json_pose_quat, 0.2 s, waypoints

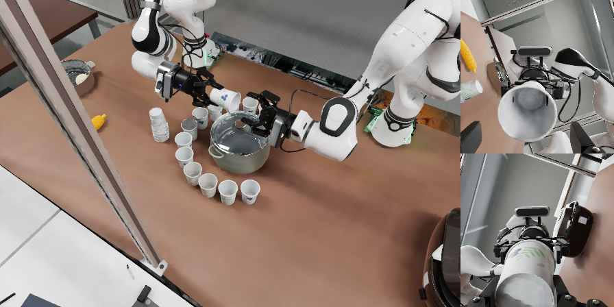R 495 -36 372, -1 100 0, 34 0 -94, 56. L 493 64 373, 1 -100 0, -34 0 94, 89. Camera 1142 422 1090, -51 -33 -80, -53 85 -1
{"right": {"position": [0.495, -0.036, 0.372], "rotation": [0.695, -0.697, -0.128, -0.120], "gripper": 0.056}, "left": {"position": [0.493, 0.064, 0.373], "rotation": [0.697, 0.696, -0.116, 0.127], "gripper": 0.089}}

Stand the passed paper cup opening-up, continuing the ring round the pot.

{"right": {"position": [0.493, -0.037, 0.371], "rotation": [0.695, -0.698, -0.128, -0.119], "gripper": 0.016}, "left": {"position": [0.493, 0.052, 0.372], "rotation": [0.696, 0.697, -0.117, 0.126]}}
